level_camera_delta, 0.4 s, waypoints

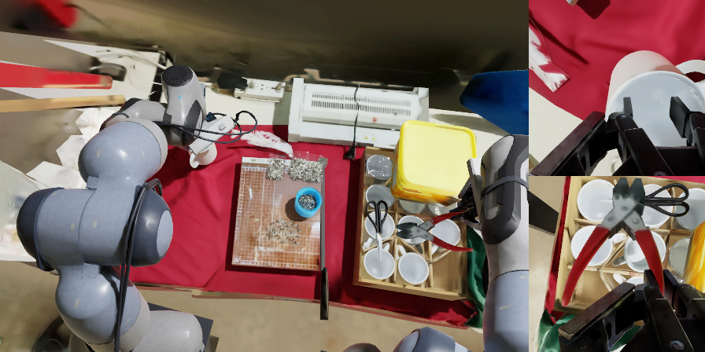R 457 939 270, -32 95 -4, -1 4 100, 13. L -194 1110 543, 0 100 0, -76 0 -65, 41. Camera 1212, 0 93 37, 100 0 0

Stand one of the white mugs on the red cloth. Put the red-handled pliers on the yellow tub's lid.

R486489511504497510487 L499502500500500500522
